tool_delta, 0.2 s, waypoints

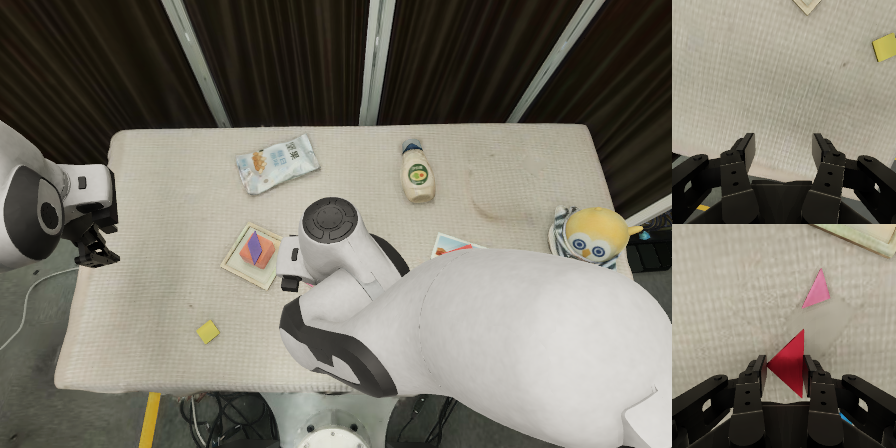R -12 782 209, 0 100 -1, 11 1 99, 31. L -415 682 271, 0 100 0, 28 0 -96, 51. Camera 850, -1 91 41, 100 1 0

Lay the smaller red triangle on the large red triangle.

R470511494500501504469 L500500500500500500500
